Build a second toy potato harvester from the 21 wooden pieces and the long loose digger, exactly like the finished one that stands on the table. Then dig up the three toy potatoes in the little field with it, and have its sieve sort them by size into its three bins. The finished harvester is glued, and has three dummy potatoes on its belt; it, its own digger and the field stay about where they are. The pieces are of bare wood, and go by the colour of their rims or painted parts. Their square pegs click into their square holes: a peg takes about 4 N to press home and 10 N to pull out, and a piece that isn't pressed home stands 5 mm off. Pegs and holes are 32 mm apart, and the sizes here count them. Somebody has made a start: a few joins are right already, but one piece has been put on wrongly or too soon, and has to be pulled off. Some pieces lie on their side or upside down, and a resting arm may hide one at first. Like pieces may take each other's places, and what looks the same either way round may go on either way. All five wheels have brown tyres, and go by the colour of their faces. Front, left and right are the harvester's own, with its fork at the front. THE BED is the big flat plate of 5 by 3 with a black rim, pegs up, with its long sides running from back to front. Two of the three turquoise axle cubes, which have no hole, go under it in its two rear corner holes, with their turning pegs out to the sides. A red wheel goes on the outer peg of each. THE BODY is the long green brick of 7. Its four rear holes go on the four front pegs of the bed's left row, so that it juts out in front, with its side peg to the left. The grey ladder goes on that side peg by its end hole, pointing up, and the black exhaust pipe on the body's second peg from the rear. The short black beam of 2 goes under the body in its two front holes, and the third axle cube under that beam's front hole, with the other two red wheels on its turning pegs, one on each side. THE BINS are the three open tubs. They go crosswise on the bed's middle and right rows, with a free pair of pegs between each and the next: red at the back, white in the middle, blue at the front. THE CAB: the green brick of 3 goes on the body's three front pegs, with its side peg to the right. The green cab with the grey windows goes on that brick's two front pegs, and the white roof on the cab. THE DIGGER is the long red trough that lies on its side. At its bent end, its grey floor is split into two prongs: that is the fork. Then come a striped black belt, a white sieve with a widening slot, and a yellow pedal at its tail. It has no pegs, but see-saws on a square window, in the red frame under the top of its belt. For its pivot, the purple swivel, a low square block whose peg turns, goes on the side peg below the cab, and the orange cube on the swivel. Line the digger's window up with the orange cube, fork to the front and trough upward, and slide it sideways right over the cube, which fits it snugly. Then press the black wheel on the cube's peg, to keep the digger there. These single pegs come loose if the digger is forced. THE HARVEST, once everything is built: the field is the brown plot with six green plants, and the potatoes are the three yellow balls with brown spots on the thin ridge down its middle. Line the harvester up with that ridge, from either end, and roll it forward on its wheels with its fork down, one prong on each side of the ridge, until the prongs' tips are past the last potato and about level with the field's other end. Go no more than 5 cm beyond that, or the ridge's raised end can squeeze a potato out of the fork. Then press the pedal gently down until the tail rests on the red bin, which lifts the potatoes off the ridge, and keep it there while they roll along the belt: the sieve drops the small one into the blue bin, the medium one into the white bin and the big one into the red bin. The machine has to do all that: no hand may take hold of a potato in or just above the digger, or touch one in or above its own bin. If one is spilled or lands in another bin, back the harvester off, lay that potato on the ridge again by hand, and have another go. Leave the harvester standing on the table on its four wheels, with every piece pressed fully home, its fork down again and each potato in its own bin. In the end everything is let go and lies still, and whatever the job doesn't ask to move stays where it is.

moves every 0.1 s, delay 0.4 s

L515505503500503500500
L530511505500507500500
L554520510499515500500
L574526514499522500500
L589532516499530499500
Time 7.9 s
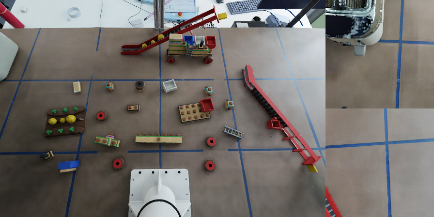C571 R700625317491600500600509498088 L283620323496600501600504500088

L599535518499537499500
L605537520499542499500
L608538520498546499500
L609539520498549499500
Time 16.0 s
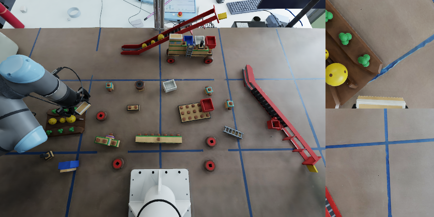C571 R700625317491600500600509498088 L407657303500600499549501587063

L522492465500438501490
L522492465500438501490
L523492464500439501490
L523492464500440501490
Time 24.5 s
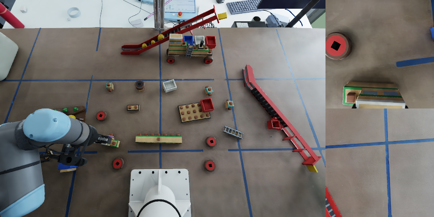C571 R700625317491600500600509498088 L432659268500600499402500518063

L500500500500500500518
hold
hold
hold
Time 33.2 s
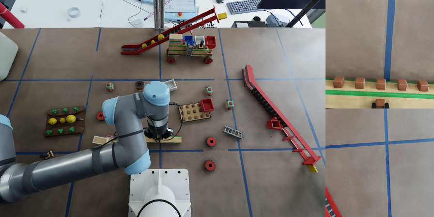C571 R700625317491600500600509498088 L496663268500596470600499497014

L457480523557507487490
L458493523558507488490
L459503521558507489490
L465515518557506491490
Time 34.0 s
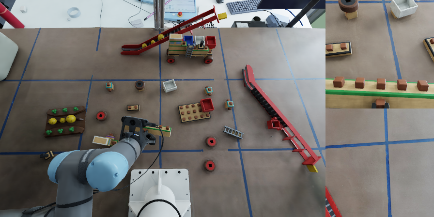C571 R700625317491600500600509498088 L480654277518584552597492479014

L491525501523500498490
L495519501516500499490
L497515501511500499490
L499510501507500500490
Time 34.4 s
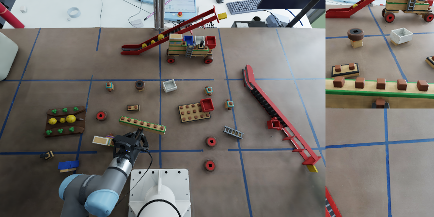C571 R700625317491600500600509498088 L474662279523557579596497474014

L500506501504500500490
L501503500
hold
L502500500
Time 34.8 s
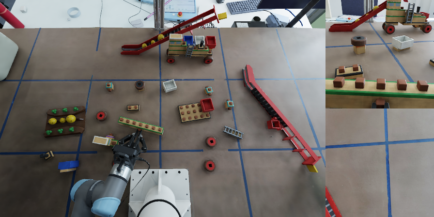C571 R700625317491600500600509498088 L473666279523546586596500474014

L502499501
L502499501
hold
hold
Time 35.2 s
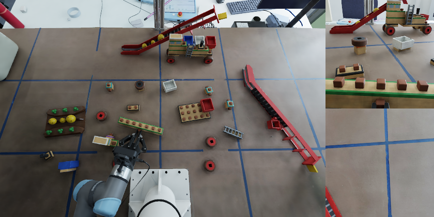C571 R700625317491600500600509498088 L473667279523544587597501474014

hold
hold
hold
hold
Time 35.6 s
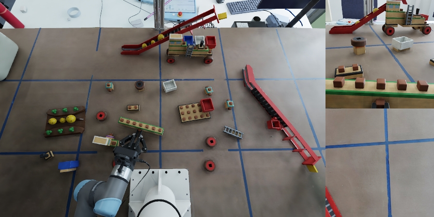C571 R700625317491600500600509498088 L473667279523544587596501474014

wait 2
L499507499
L499514498
L499515498
L500513498
L500509499
L500505499
L500503499
hold
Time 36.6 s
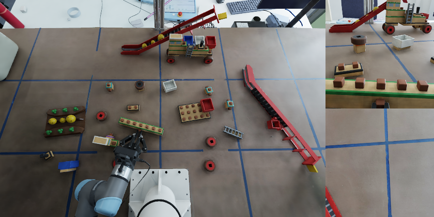C571 R700625317491600500600509498088 L473670279523544587596501474014

hold
hold
hold
hold
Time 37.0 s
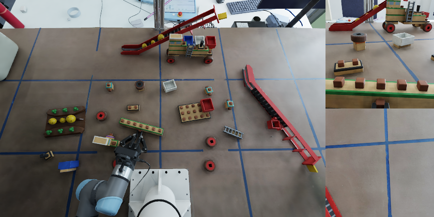C571 R700625317491600500600509498088 L473671279523544587596501474014

L500500500499500500523
L500500500499500500523
L500500500499500500523
L500499500500500500523
L500499500500500500516
hold
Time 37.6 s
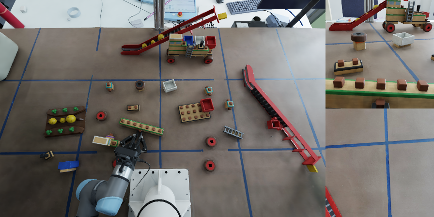C571 R700625317491600500600509498088 L473671279523544587597501474014

hold
hold
hold
hold
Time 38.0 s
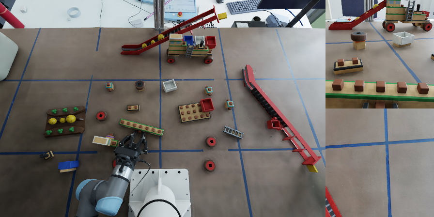C571 R700625317491600500600509498088 L473671279523545586597500474036

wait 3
L498495491
L495491481
L493485474496500501540
L492481469493500502540
L494475478480500505540
L497471487468500508540
L500469499457500511537
L500469509449500514523
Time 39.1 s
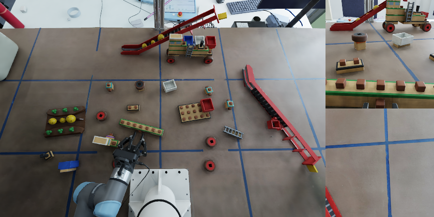C571 R700625317491600500600509498088 L472669275523546586597501474036

L500470513446499515509
L500471516445499515508
L501472516448499514500
L502473517451499513500
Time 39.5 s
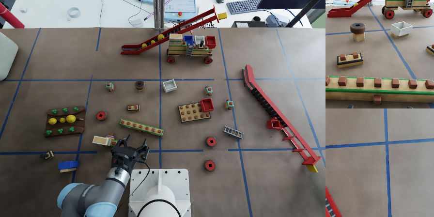C571 R700625317491600500600509498088 L472664272520564574596500473076

L503477517459499510500
L505480517465499508500
L504489515474499507500
L503495513480499505500
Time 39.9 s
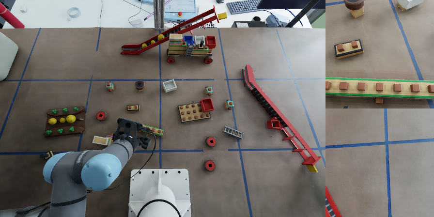C571 R700625317491600500600509498088 L472658277508594533596501473085

L502498509487499503500
L501500506492499502500
L500500503496500501500
hold
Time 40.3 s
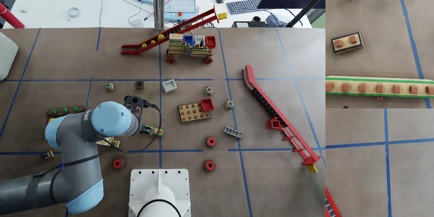C571 R700625317491600500600509498088 L474653281502600507596500473085

hold
hold
hold
hold
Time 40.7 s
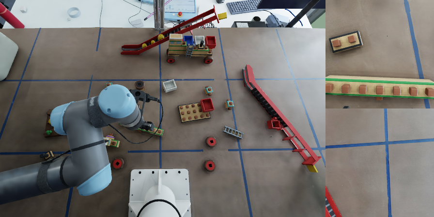C571 R700625317491600500600509498088 L474653282500600500596500474085

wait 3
L501510503
L502520505
L503529507
L503535508500499500500
L502537506
L502538504
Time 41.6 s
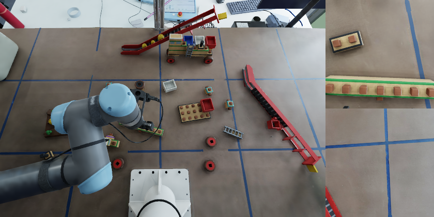C571 R700625317491600500600509498088 L474654282500600500596500474085

L501532501
L501525499
L501516499
L501510498
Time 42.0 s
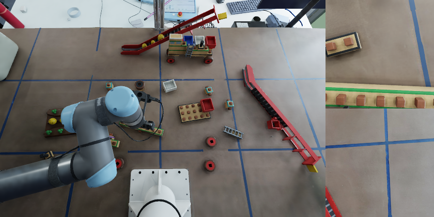C571 R700625317491600500600509498088 L474663284500600500597500474085

L501505498500500500460
L501503498500500500460
L501502498500500500460
hold
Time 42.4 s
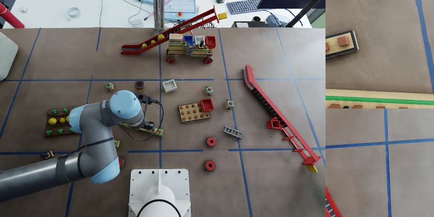C571 R700625317491600500600509498088 L474668285500600500597500474085

L500501499500500500460
L500501499500500500460
L500501499500500500460
hold
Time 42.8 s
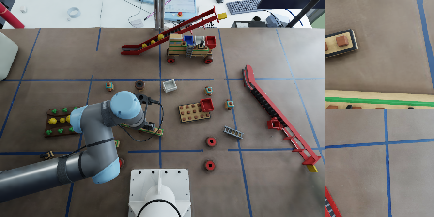C571 R700625317491600500600509498088 L474669285500600500597500475078

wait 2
L501489501500499500490
L501478504500498500490
L506468522500492500490
L512460541500486499490
L516463556500481499490
L518469565500478499490
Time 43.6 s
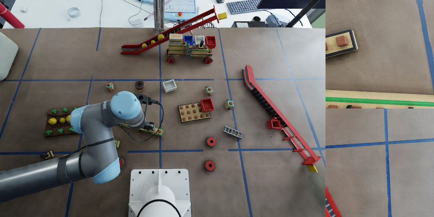C571 R700625317491600500600509498088 L474668284499600500597501475078

L517480564500479500490
L516488560500481500490
L512495548500485500490
L510500538500489500490
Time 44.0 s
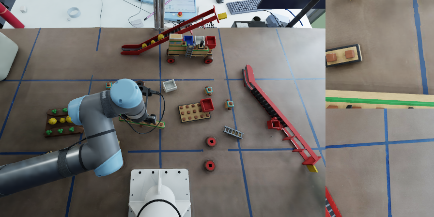C571 R700625317491600500600509498088 L477660294500600500599500486078

L507504528500492500490
L505506521501495500490
L503505514501497500490
L502503509
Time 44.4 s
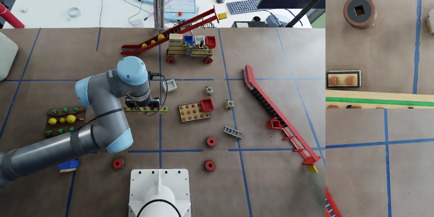C571 R700625317491600500600509498088 L481658307500600500600500501078

L501501506
L501500504
L500499502
hold
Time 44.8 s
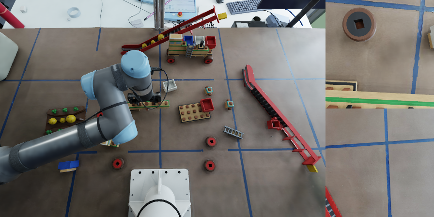C571 R700625317491600500600509498088 L482659311500600500600500505078

hold
hold
hold
L500503499499500500490
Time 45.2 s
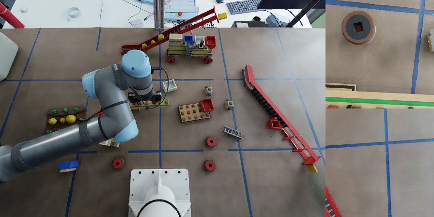C571 R700625317491600500600509498088 L482659312500600501600500506078

L501507498498501499490
L500507498
L500507499
L500505499
L499504500
L499503500
L499502500
L499502500
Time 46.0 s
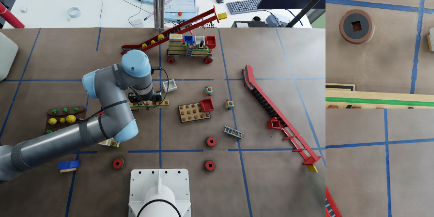C571 R700625317491600500600509498088 L482660312501600500600499505078

hold
hold
hold
hold
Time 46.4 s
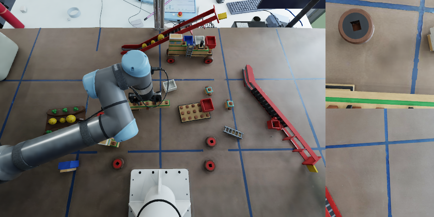C571 R700625317491600500600509498088 L482661312501600499600499505078

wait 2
L500500500501500501490
hold
L500501500
hold
L502502498
L502502498
L502502499
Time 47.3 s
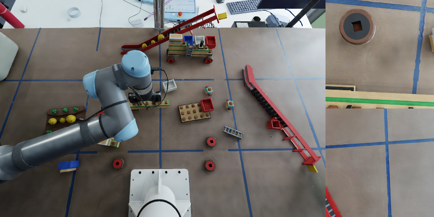C571 R700625317491600500600509498088 L482661313500600500600500505078

L501502500
L501502500
L501503500
L501503500
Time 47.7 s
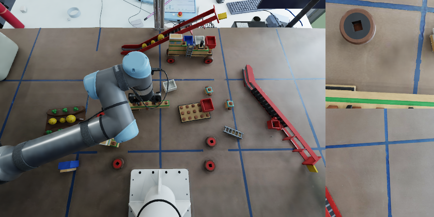C571 R700625317491600500600509498088 L482661312499600500600501505078

L500503500
hold
hold
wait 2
L500501500
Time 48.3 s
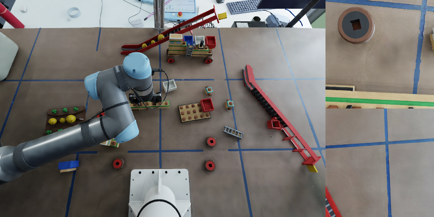C571 R700625317491600500600509498088 L482662312500600500600500505078

L500502500
L500502500
L500503500
L500503500
L500503500
L500503499
L500503499
L500502499
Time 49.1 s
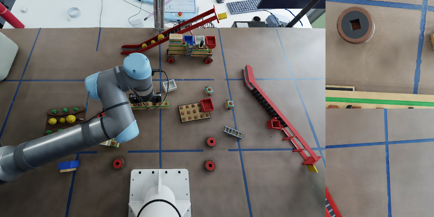C571 R700625317491600500600509498088 L482663312500600500600500505078

L500503499
L499503499
L499503499
L499502500
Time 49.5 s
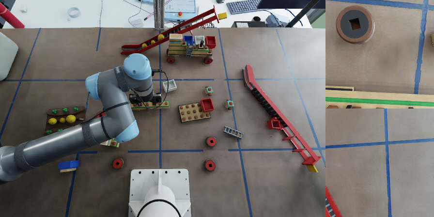C571 R700625317491600500600509498088 L482664312500600500600500505078

hold
hold
hold
hold
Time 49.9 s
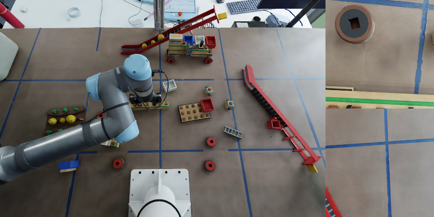C571 R700625317491600500600509498088 L482664312500600500600500505078

L500500500
L500501500
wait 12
L501487500
L502473500
L516455494500498500490
L532439489
L555443481500496499490
L573452473500495499490
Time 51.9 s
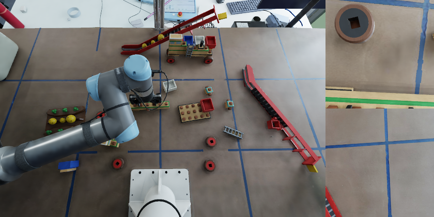C571 R700625317491600500600509498088 L482664312499600500600501505078

L587468466500494499490
L596480463500494499490
L594494463500494500490
L591503464500494500490
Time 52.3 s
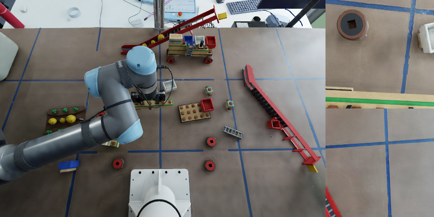C571 R700625317491600500600509498088 L490652309499600500600501507078

L577514469500495500490
L564522474500496500490
L546525482
L532526488
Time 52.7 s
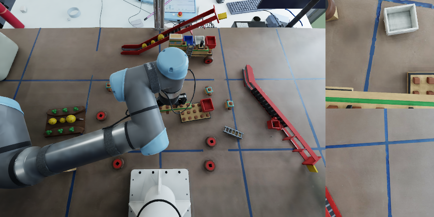C571 R700625317491600500600509498088 L512648301500600500599500512078

L520523493
L513520495
L508514497
L505508498
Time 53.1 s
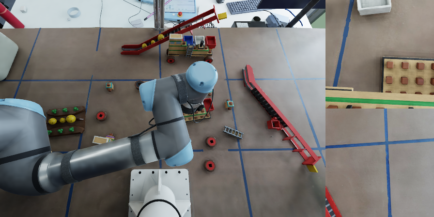C571 R700625317491600500600509498088 L526653295499600499599501515078

L504504499
L503501500
L503499500
L502499500
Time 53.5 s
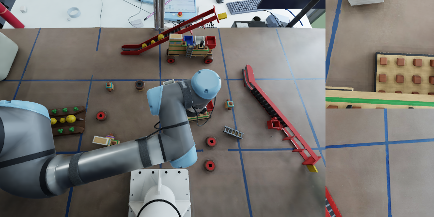C571 R700625317491600500600509498088 L528658294499600499599501516078

L502498500
L502499500
hold
hold
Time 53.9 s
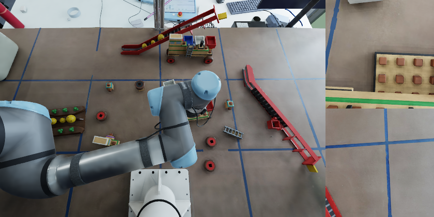C571 R700625317491600500600509498088 L529659294499600499599501516078

hold
hold
hold
L499504501501499499490
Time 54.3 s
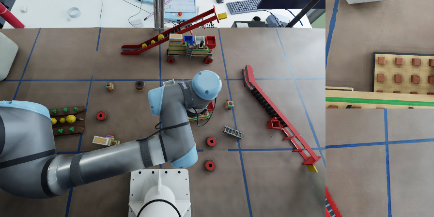C571 R700625317491600500600509498088 L529658294500600500599500516078

L499509503
L499509503
L497509503
L497506502
L498504501
L498503501
L498502501
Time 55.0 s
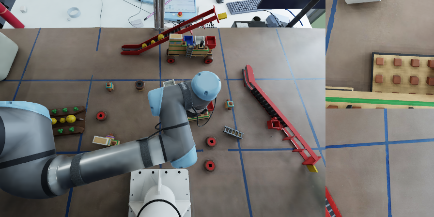C571 R700625317491600500600509498088 L530660295501600500599499516078

L498502500
L498501500
hold
hold
